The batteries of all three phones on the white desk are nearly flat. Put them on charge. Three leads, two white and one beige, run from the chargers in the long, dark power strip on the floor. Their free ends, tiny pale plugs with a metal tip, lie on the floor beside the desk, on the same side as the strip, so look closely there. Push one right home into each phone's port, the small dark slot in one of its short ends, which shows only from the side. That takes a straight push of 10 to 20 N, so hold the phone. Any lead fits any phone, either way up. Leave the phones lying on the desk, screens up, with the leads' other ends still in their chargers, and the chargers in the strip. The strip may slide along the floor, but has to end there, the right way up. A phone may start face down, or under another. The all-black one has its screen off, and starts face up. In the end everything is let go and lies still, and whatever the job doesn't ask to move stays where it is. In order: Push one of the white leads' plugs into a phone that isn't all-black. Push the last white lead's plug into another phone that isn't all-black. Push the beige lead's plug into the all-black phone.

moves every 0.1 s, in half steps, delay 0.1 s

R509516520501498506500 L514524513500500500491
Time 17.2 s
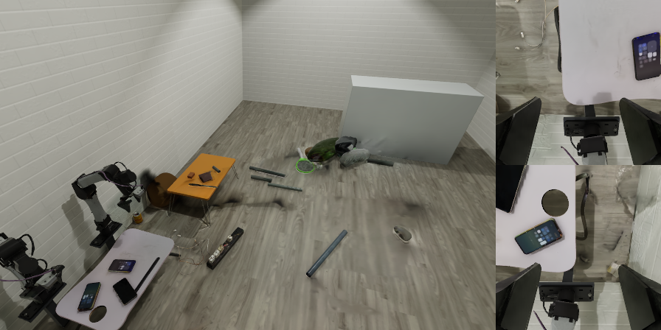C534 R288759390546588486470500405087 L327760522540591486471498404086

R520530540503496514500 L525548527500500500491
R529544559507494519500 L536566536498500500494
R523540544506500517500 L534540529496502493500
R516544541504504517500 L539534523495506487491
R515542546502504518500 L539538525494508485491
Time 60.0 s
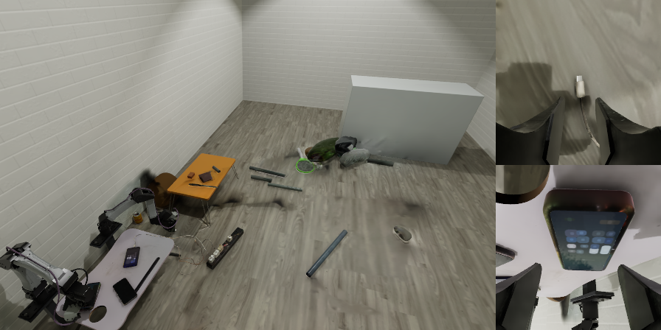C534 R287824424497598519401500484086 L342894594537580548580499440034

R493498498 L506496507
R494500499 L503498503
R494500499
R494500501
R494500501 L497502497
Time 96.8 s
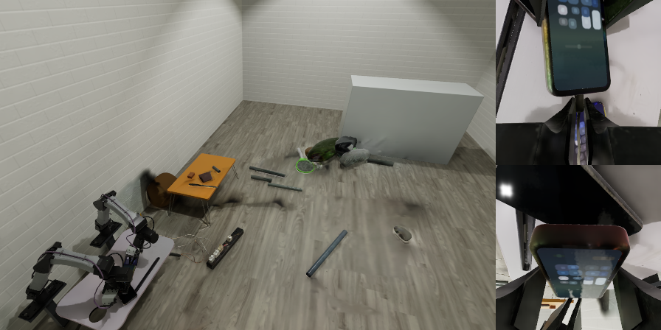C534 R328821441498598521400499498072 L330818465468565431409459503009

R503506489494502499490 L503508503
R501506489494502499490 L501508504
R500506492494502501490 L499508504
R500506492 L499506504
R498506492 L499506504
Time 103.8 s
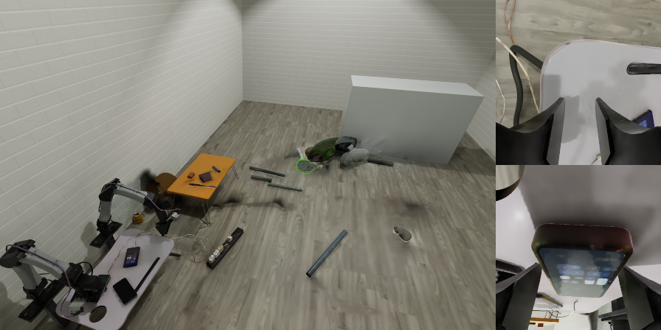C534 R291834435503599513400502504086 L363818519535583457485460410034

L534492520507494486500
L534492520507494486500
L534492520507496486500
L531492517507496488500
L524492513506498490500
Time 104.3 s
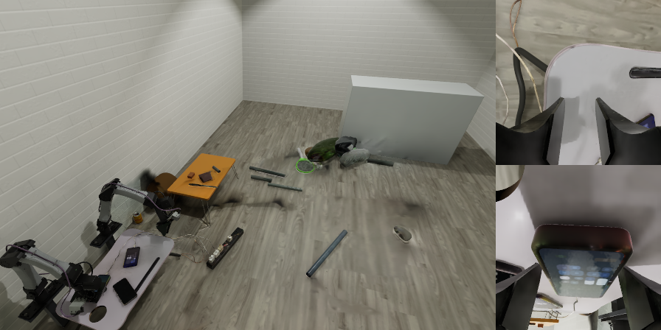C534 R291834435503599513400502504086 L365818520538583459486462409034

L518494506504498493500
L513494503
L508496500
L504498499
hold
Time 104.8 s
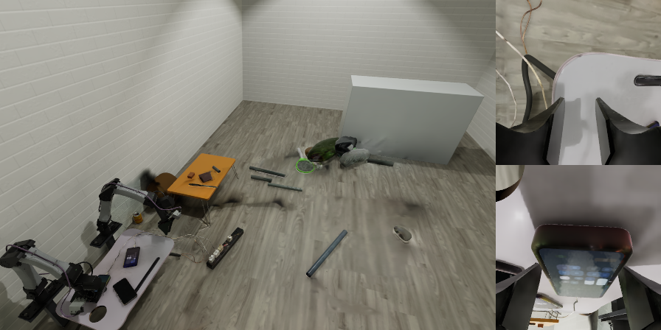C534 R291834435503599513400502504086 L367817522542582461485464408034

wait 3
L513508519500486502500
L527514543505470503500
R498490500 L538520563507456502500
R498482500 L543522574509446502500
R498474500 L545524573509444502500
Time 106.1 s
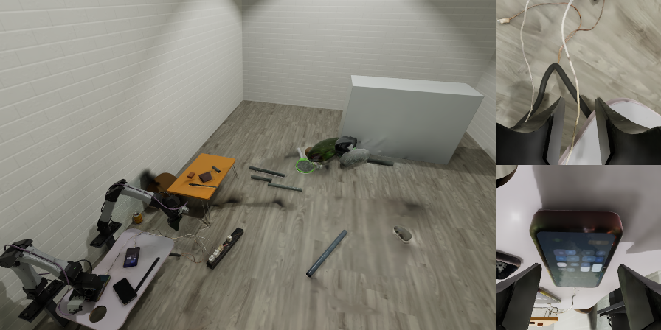C534 R292826435502599513400501504086 L378827539550586492533472410034

R547440499502470501500 L528524555510456498500
R541470500502460508500 L526526553510456498500
R539478501503454512500 L525530558510452498500
R566480500504446507500 L530540563510444498500
R576486498505442505500 L526550566510440500500
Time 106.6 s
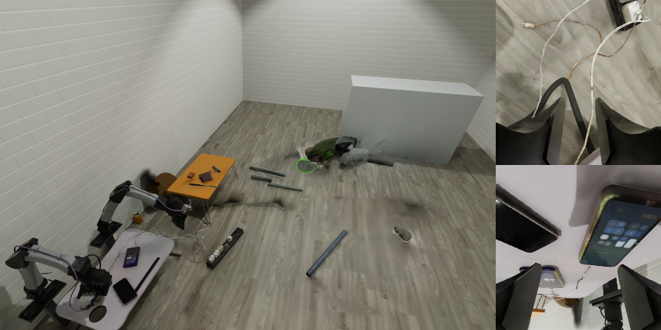C534 R306819434498599513402501482086 L383834547549587510557477421034

R567496498505438505500 L522554565510438500500
R564504499506438507500 L520554565512438497500
R561510497504436507500 L517554562512438497500
R561514497504436507500 L515558562511438495500
R556526501503436505500 L514562558511438495500
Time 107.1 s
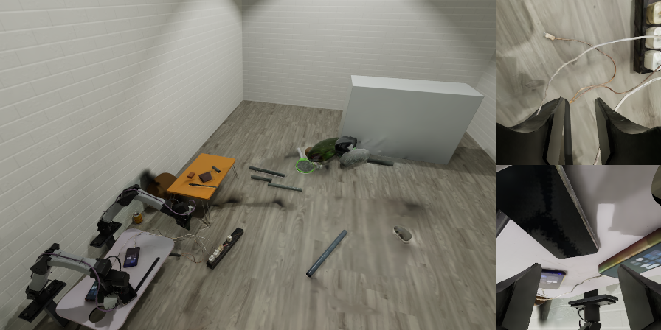C534 R326823432493599514414501448086 L389847555541586532582481446034

R550534502504436507500 L510566555511436495500
R521522503502452508500 L505570554511436495500
R500508502502468508500 L498574550512436497500
R480492501502480508500 L489578546512438499500
R488486501501486504500 L481584542511438501500
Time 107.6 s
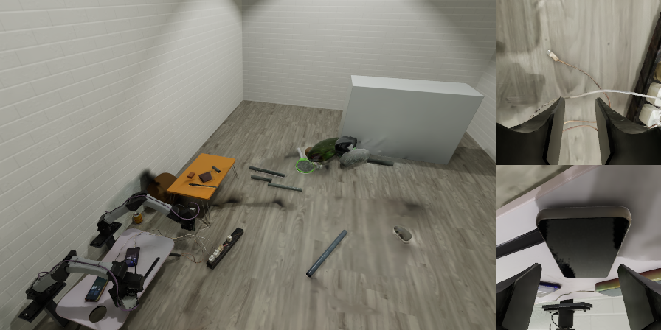C534 R331828432488598513427500432086 L394860562533582547594477474034

R494488501500490502500 L472590536511438501500
R497488503500492500500 L467592533513438501500
R499492502 L458592531515440501500
R497498503 L452590530516442500500
L452564522514456505500
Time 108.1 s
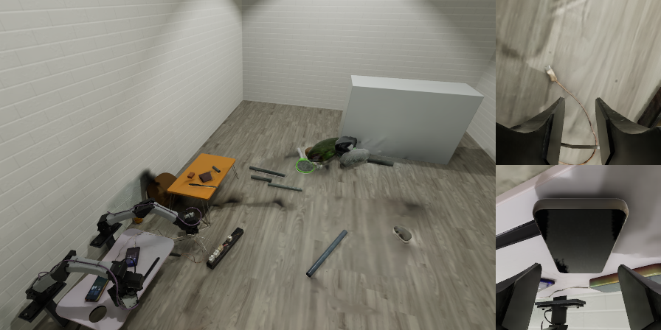C534 R330827432487598513430500429086 L395879569518578560595470511034

L453554518514464505500
L458546512512472507500
L462544512512476505500
L459542508511480510500
L455540503510486514500
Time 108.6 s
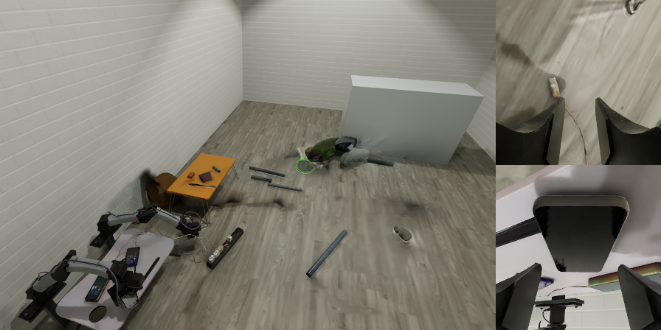C534 R330827432487598512430499428086 L395887571513575565590465524034

L461534501508492515500
L463530499508496515500
L465528498508498517500
L467528498508498517500
L467530498508498517500
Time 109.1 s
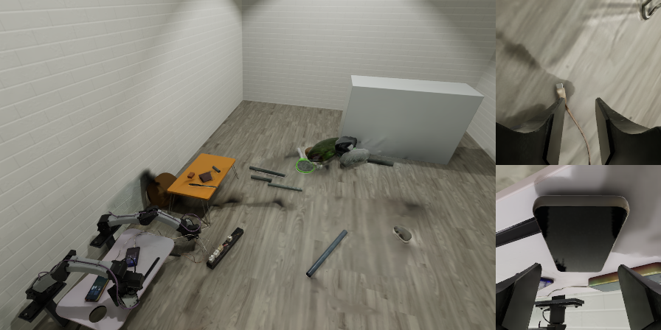C534 R330827432487598512430499428086 L394891572511575566589463527034

L462530497506498517500
L462524495506500517500
L462518497506500517500
L464514496506500517500
L464514496506500517500
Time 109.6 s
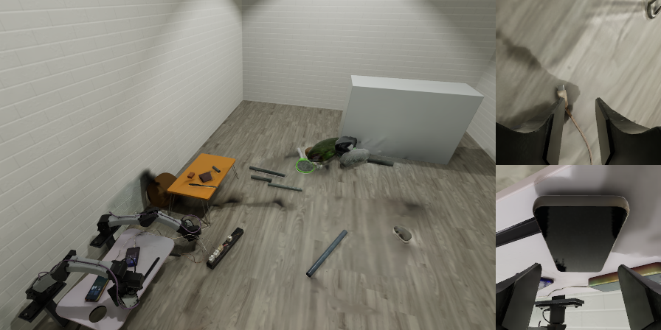C534 R330827432487598512430499428086 L394893571511575566589464527034

L464514496506500517500
L464514496506500517500
L468514496506500515500
L472512497503500514500
L481508498502500508500
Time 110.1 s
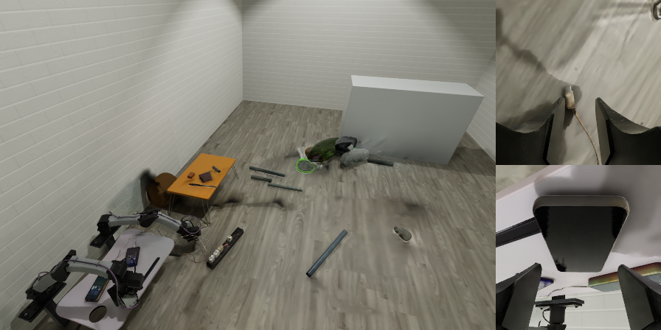C534 R330827432487598512430499428086 L391894571507573568591468526034

L490504502
hold
hold
hold
hold
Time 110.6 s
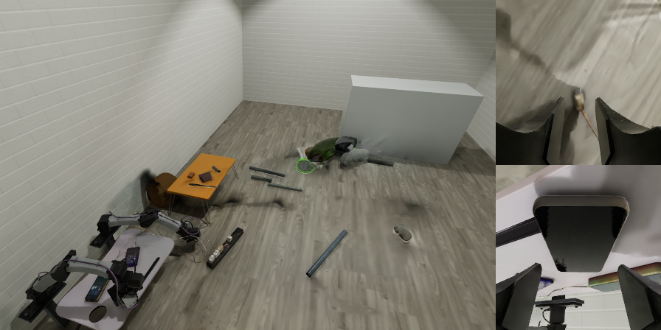C534 R330827432487598512430499428086 L389895571505573568592470526034

L502496501
L506494501
L509492502
L515486502
L515488502
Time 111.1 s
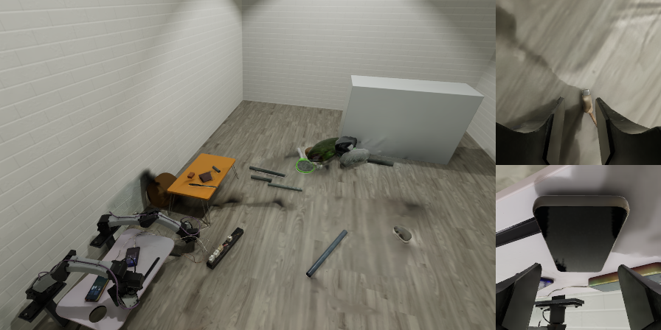C534 R330827432487598512430500428086 L388897571504573568592471526034

R500508500 L518488498501506496500
R501516498 L521488493499514496500
R500520498 L517490494500514498500
R496522499 L519482495500510498500
R491526498 L519486495497508497500
R491524498 L517492494497506497500
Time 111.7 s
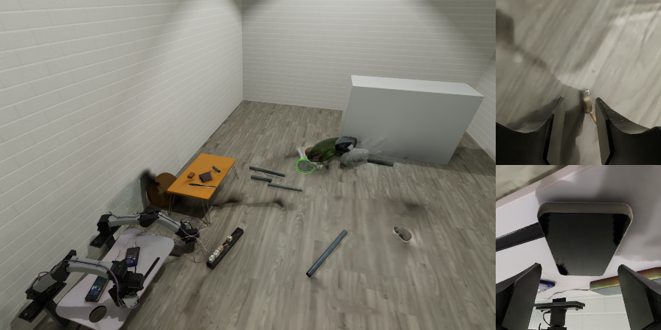C534 R331828432488599512430501428086 L388897571506573568593471523034

R491526498 L515496494497506497500
R493526498 L513500495
R494526499 L509504494
R491528498 L506510492
R489528499 L504514493497504503500
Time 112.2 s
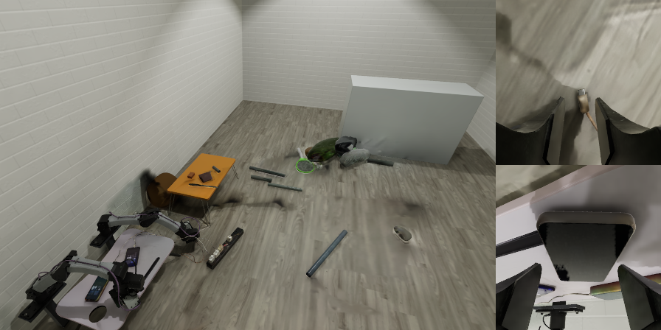C534 R331830432489599512430501428086 L389897571508572569593469522034

R489530499499500506500 L502518491495504503500
R491524498 L502518491497504503500
R491520498 L491524490495504505500
R491514498 L487528491496504507500
R491512498 L487528491496504507500
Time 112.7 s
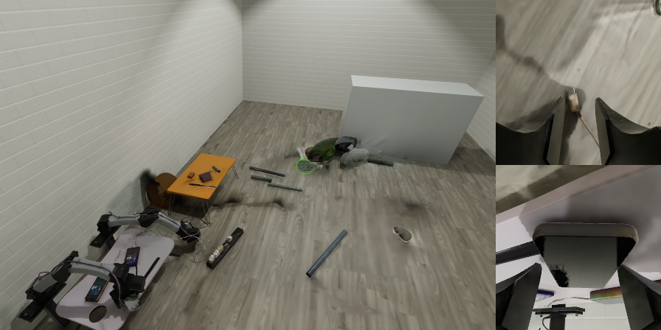C534 R331833432488599512430500428086 L392896571510572569592467522034

R491510498 L487528491496504507500
R491510498 L487528491496504507500
R491510498 L487524491496504507500
R492510500 L494516491495504505500
R496506499 L492516492495502505500
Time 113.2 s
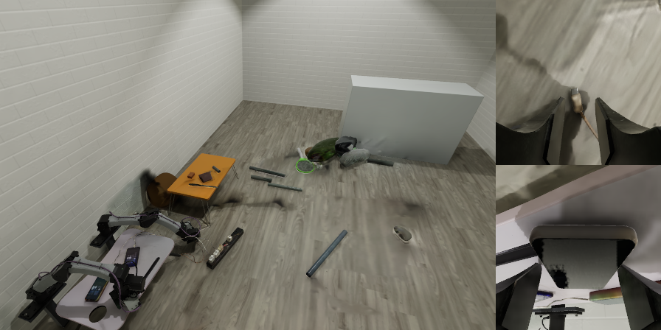C534 R330834432487598512430499428086 L391897571510572569592468521033

L490516492495502503500
L490514492
L488514493
L488514493
L488514495
L488514495
L488514495
L488514495
R498500500 L486512493
R499498502502498500500 L483510490
R499498502502498500474 L483512490
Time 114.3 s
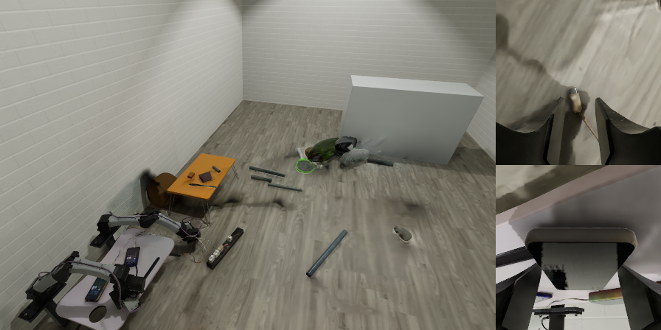C534 R330834432486598512430499428081 L391897571510572569592467520033

R499500502502500500474 L483514490
R499500502502500500483 L483514490497500505466
R499498502502500500484 L483514490497500505466
R499498502502500500484 L488510493497500505483
R499500502502500500484 L490506494499500502491
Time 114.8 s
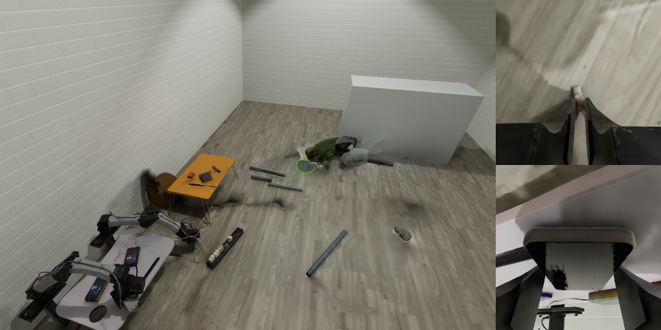C534 R330834432486598512430499428076 L391898570510573568593468520010

L490508494499500502491
L490508494499500502491
L491506496
L491506496
R498476500 L491506496
R498454500 L491506496
R498432500 L491506496
R498410500 L491506496
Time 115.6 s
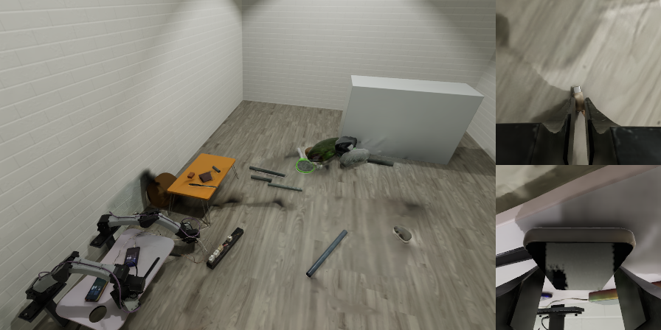C534 R330833432486598512430499428076 L391898570510572568593468520010

R500416500 L491480496
R494436499 L491452496
R485454499 L494428493496510509491
R486460501 L510404491496520509491
R490462502 L531380492498532507491
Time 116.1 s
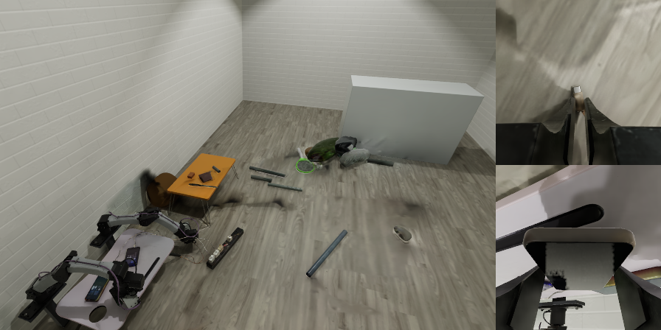C534 R330828432486598512430499428076 L383898567505577564596479517010

R494462501 L552356495500540502491
R496464501 L571360505504532491491
R498470500 L583376512507520480491
R498478500 L579374511510526481491
R498482500 L565368507507534486491
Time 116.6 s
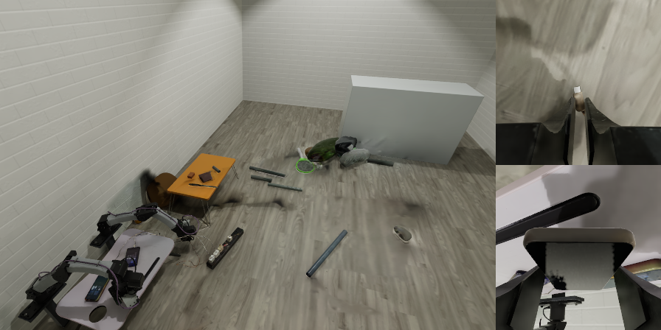C534 R329825432484598512430498428076 L381890564509581559599489500010

R502484501 L564372507509528485491
R504486501 L580376513509518477491
R504488501 L583366512510524475491
R504488501 L569358506508534482491
R504494501 L566366508510528481491
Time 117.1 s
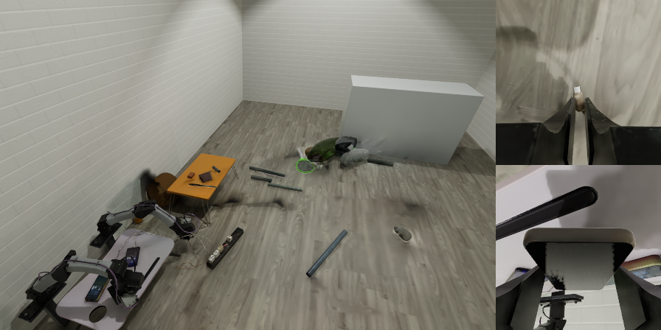C534 R329823432486598512430499428076 L380882562514583554598495483010

L578374514510518475491
R502506500 L577392518510510473491
R502506500 L563390511509516477491
R502506501 L555378507509522479491
R502504501 L560366508509526479491
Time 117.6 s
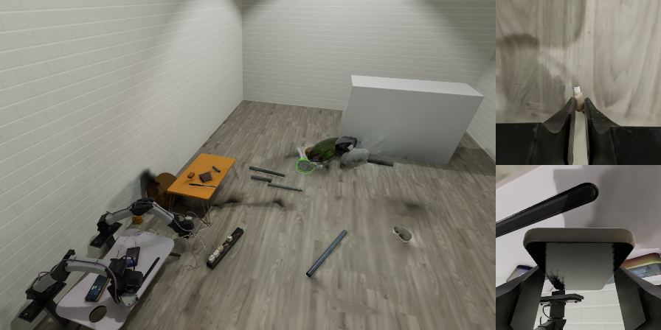C534 R329822432486598512430499428076 L380878561518584551596497472010

R502504501 L571368511510520475491
R502504500 L576382514510514473491
R502504500 L565390513510512475491
R502504501 L556394511509514477491
R502504501 L554390511509514477491
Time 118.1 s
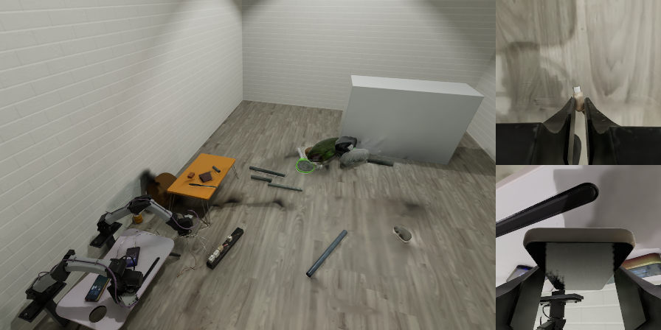C534 R330822432486598512430499428076 L380873560522585548593498462010

R502504501 L563382511510514473491
R500506500 L565380513510514473491
R500506500 L563384513510514473491
R500506500 L563386511510512473491
R499506502 L561392514510508473491
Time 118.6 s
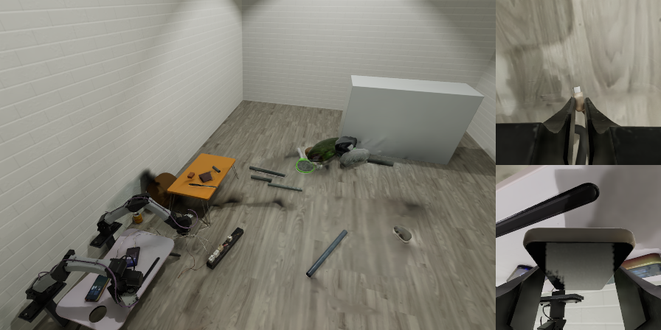C534 R330822432487598512430500428076 L380869559525585546589498455010

R499506502 L562398516510506473491
R500506500 L562402516510502473491
R500506500 L560404516509502471491
R500506500 L560404516509500471491
R500506502 L560404516509500471491
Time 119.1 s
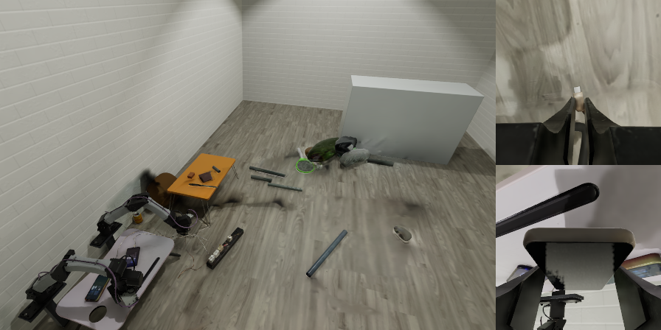C534 R330822432487598512430500428076 L381867559527585546588497453010

R500506500 L560408516508500473491
R500506500 L547426515507498478491
R498506500 L530454513505498486491
R498504500 L517478510504498493491
R498504500 L506494509
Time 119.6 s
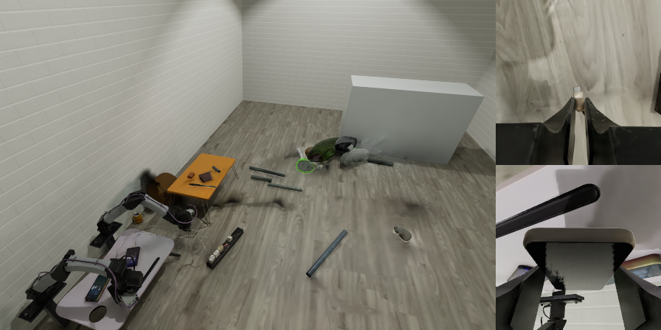C534 R330822432487598513430500428076 L388857560536580547587489452010

R496504501 L501496506
R496504501 L501498506
R496504501
R496504499
R496504499
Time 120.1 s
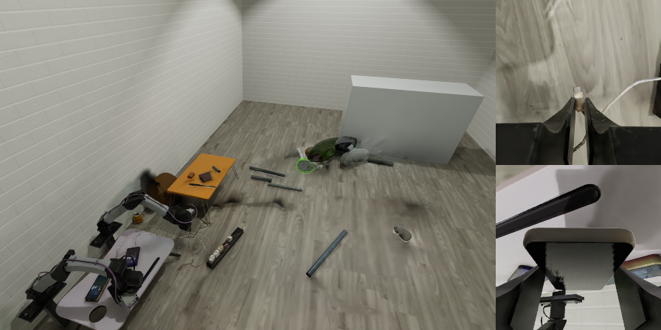C534 R330822432487598513430500428076 L388857561536580548587489452010

R498504499
hold
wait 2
R497500505498514500490 L495480487499514506491
R497500511499530502490 L490456476500530510491
R497496513500544500490 L486436466499542515491
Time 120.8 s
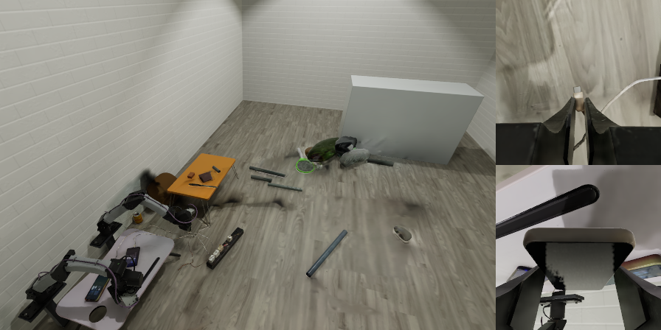C534 R328825432484598513428497430076 L388855561538579548585491449010

R504480516499552494490 L475428457498552517491
R513462518499556488490 L462442447497556523491
R521444518498558484490 L450464440497560530491
R525440519497560480490 L443478436497560532491
R523444517498560482490 L438484433497560532491
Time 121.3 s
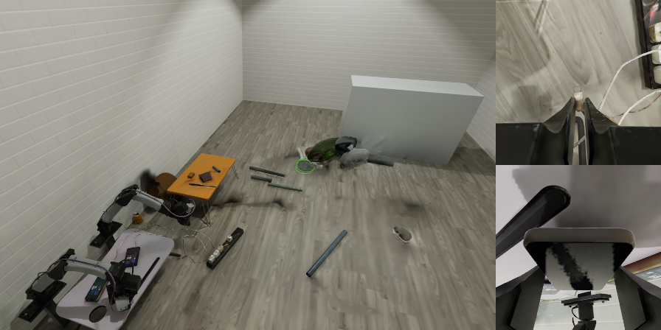C534 R326828436485598516410493457076 L388836556548580537565496424010

R519452518499560486490 L438482433497560532491
R520454516499560486490 L440480430497562530491
R521456518499560486490 L437482429497562528491
R521454518500560484490 L433488428497562528491
R524452515500544484490 L430494425495562528491
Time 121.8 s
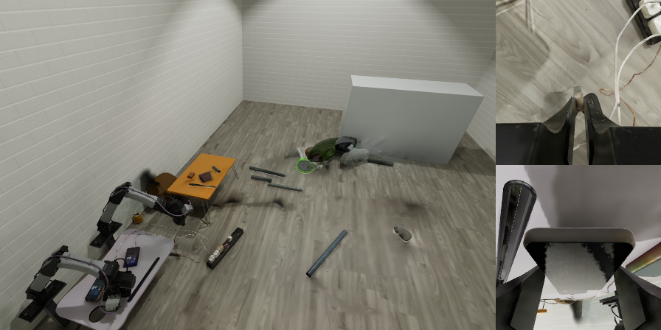C534 R325827437489598517401491486076 L382827548550583524539503408010

R526452514500528484490 L429498423495562528491
R530454511502516483490 L427502421495562530491
R523456509502510483490 L423504420495560530491
R520456507500508484490 L418508417495562530491
R518456508501506485490 L411512415494562532491
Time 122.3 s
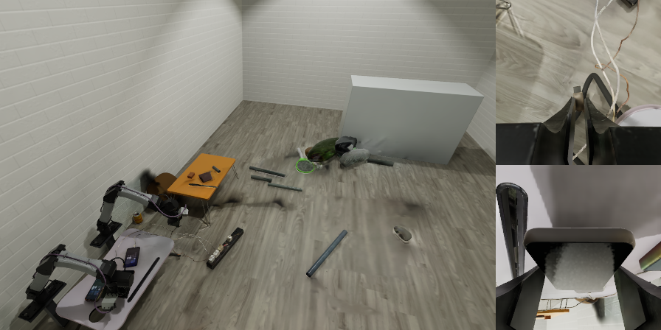C534 R327826438493598518400493497076 L376820537550586509503508400010

R516460506501504485490 L407516414494562534491
R512472505501502489490 L405518414494562534491
R507488502 L403520415494560534491
L403516417494560532491
R500506500 L404516419494558532491
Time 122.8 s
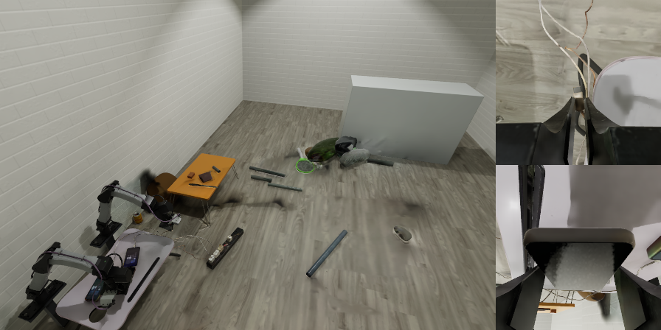C534 R328821439499598518400499499076 L368817524543590495468509406010

R498506500 L400516422494558532491
R498506500 L398516422494558532491
R498506499 L397516424494558532491
R498506500 L395514427494558532491
R500504500 L396514429494558532491
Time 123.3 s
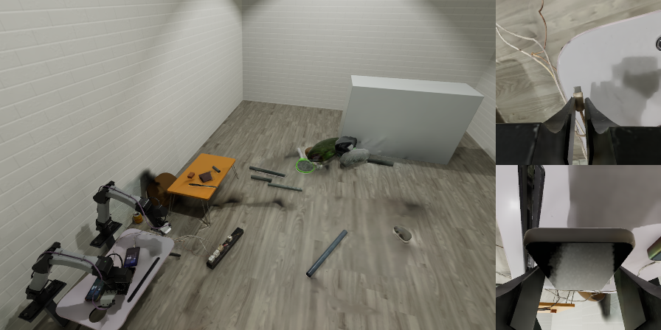C534 R328821439499598518400499499076 L360815513533593484440508420010

L394514429496558532491
L394514431496558532491
L394512431496558532491
L395510435496556532491
L396506437495556530491
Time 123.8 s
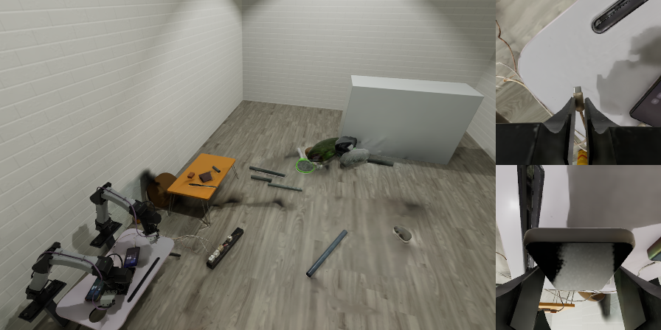C534 R328821439499598518400499499076 L351814500519595477416503446010

L398502439495556530491
L400498438495556528491
L402494438497556528491
L403492440497554528491
L404490443497552528491
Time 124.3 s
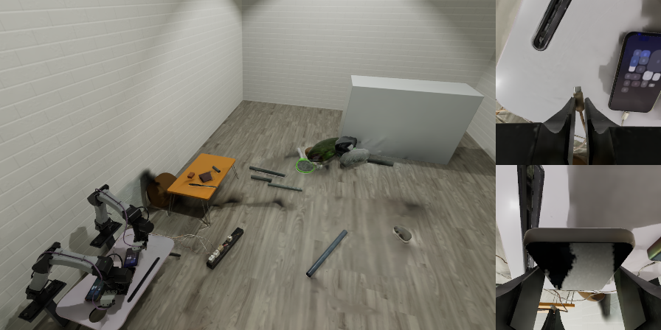C534 R328821439499598518400499499076 L340813488505597475402499478010

L417498463497538528491
L422502468497532530491
L429506470497528530491
L430506466497526530491
L434512473499520529491
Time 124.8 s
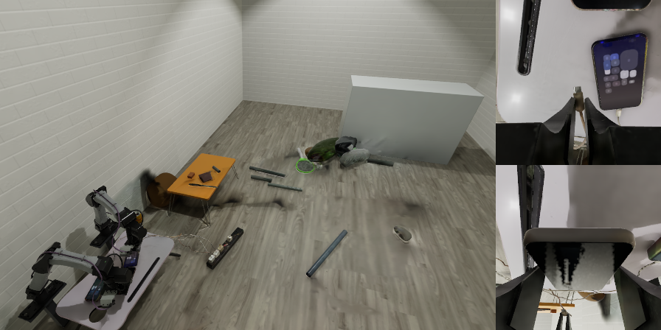C534 R328821439499598518400499499076 L334810480497596474400497501010

L441524477501512529491
L448530482501506529491
L454532480501502529491
L456534480501502529491
L457536478501500529491
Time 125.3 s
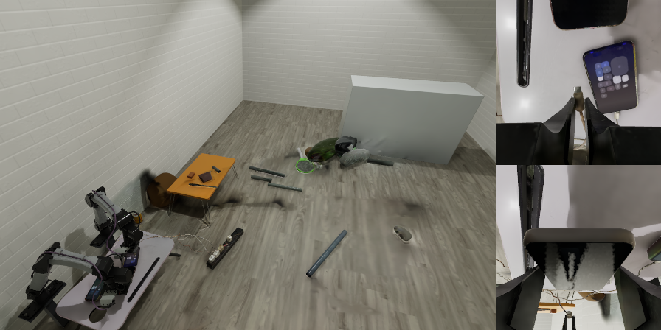C534 R328821439499598518400499499076 L333810477495596474400497506010

L459536477501500529491
L459534477501498529491
L460530481500498527491
L460530487500496527491
L461528491500496527491
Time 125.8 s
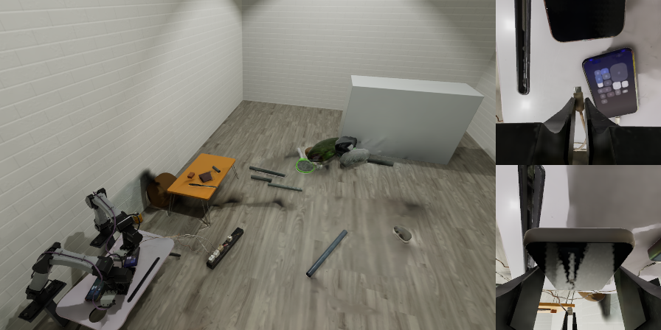C534 R328821439499598518400499499076 L333811475494597475400496507010

L461528491500496527491
L461528491500496527491
L461528491500496527491
L464524495500496525491
L471514499500498518491
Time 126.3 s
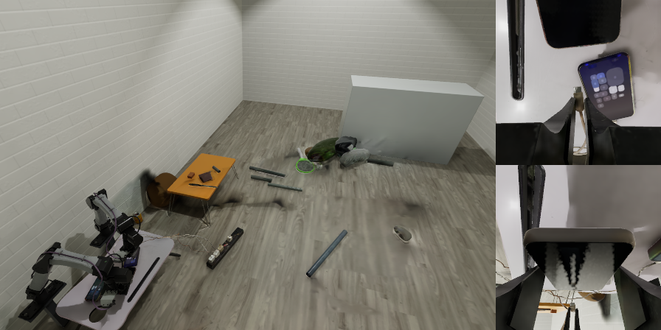C534 R329821439499598518400499499076 L330815473487596474401488506010

L480504503501498512491
L489500505501500506491
L495502505
L499502504
hold
